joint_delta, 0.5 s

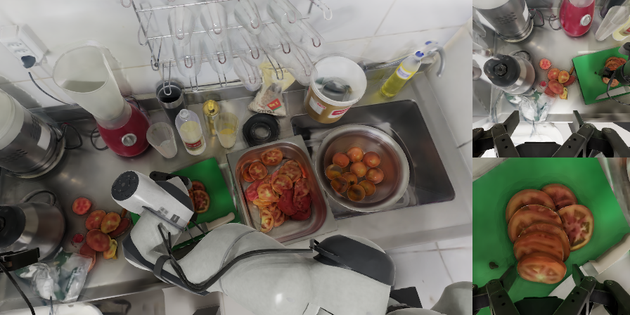R joints 66 51 -14 -80 11 120 72, 398 254 265, -6 -16 -98, -36 -92 17, 88. L joints 28 -39 14 -151 0 124 40, 313 552 567, 26 -1 -97, 0 -100 1, 88. Camera 222 97 1207, 35 -5 -94, -16 -99 0

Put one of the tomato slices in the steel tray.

R496513504517501498498499 L500500500500500500500499
